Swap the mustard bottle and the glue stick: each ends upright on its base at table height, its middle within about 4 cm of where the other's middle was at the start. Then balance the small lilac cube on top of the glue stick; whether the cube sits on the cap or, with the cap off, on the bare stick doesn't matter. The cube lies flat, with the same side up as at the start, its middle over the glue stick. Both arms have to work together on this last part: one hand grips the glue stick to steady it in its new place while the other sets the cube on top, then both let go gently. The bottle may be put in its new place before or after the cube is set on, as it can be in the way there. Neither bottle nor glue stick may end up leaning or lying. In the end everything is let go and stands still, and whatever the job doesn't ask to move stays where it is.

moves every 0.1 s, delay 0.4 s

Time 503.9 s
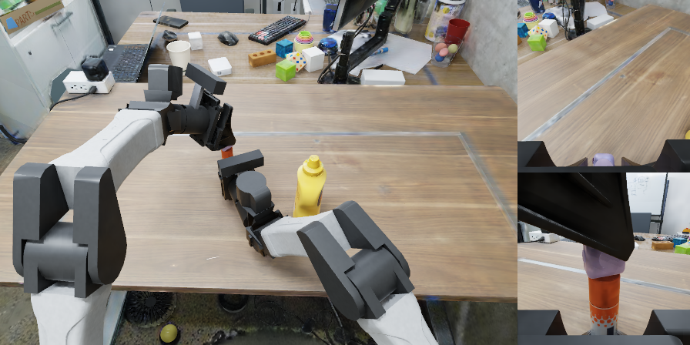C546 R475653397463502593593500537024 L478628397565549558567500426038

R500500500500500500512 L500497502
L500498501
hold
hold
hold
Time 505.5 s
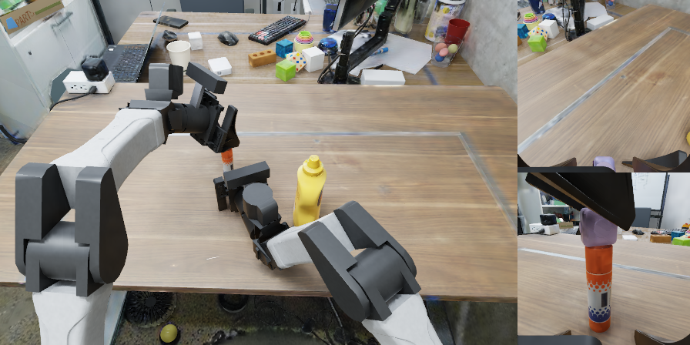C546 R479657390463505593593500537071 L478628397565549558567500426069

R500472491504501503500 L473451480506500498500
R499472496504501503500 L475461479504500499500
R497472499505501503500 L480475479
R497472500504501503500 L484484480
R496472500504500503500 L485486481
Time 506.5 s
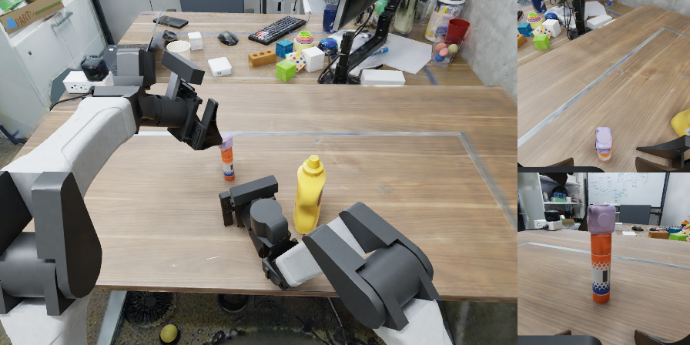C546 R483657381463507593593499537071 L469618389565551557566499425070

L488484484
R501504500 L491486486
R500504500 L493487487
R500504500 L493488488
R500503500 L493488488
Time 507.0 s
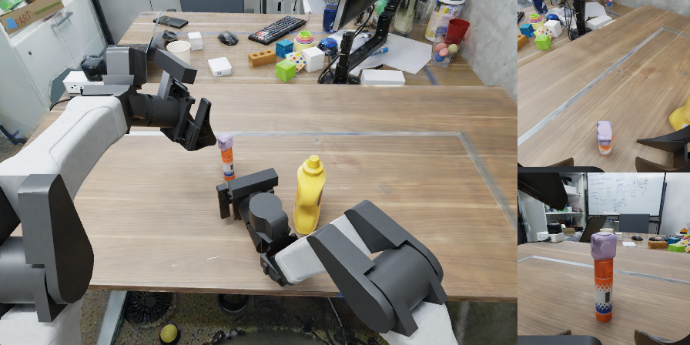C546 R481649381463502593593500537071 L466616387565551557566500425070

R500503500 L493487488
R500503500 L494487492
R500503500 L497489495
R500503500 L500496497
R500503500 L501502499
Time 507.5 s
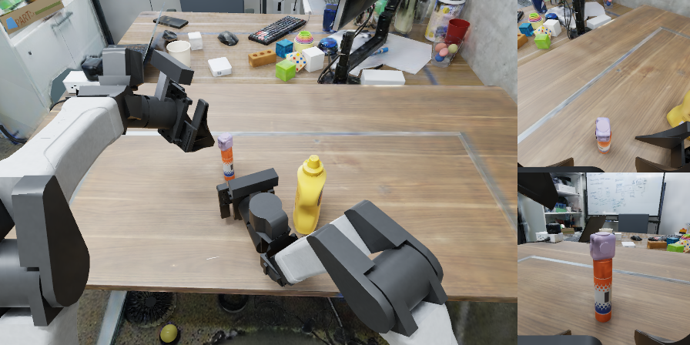C546 R482649381464502593593500536071 L465616386565551557566499425070

R500503500 L500505500
R500503500 L500504501
R500503500 L500504501
R500503500 L500503501
R500503500 L500503501
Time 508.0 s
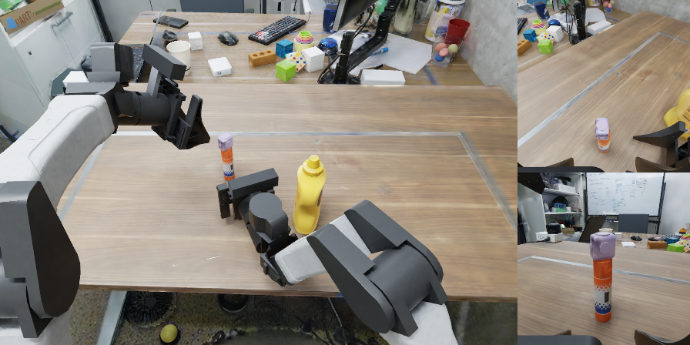C546 R482649381464502593593500536071 L464612384565549558566500425070

R500503500 L500503501
R500503500 L500503501
R500502500 L500503501
R500503500 L500503501
R500503500 L500503501
R500502500 L500503501
R500502500 L500503501
R500502500 L500502501
R500502500 L500502501
R500502500 L500502501
L500502501
L500502501
L500502501
L500502501
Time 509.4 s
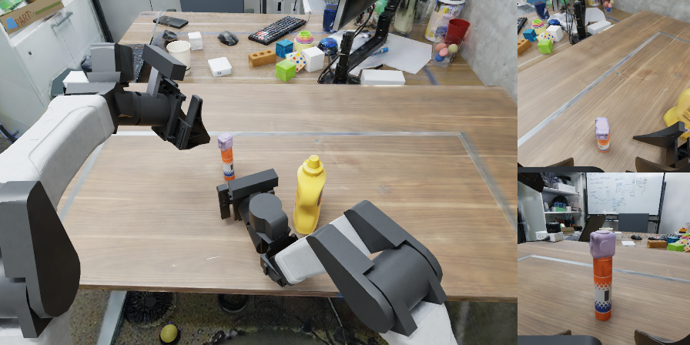C546 R482650381464502593593500536071 L464612384565549558566500425070

done
